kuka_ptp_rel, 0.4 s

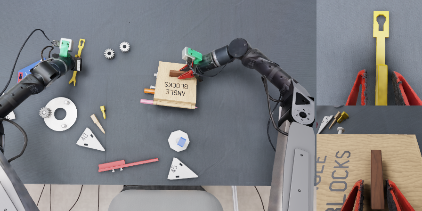R joints 21 156 -120 46 -60 -56, 500 -84 88, -19 80 -57, 88 -12 -46, 23. L joints -19 136 -99 35 46 -40, 589 344 31, 50 -9 -86, -20 -98 -1, 29. Camera 279 0 995, 11 1 -99, -2 -100 -1

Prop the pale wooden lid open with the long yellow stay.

R: GRIP(22.8)
L: PTP_REL {A1 0.24, A2 0.40, A3 -0.77, A4 -0.14, A5 -0.46, A6 0.18}
L: GRIP(0.0)
